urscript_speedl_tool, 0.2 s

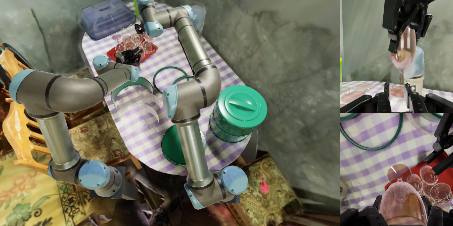R -121 791 931, -5 94 34, -99 0 -17, 63. L -182 861 874, 58 1 82, 82 0 -58, 26. Camera 1071, 0 89 46, 100 0 0

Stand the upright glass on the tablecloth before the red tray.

speedl(in_tool([0.023, 0.008, 0.065, 0.00, 0.00, 0.00]), a=5) # right
rq_move(189) # right
speedl(in_tool([0.027, -0.116, -0.177, 0.00, 0.00, 0.00]), a=5) # left
rq_move(177) # left
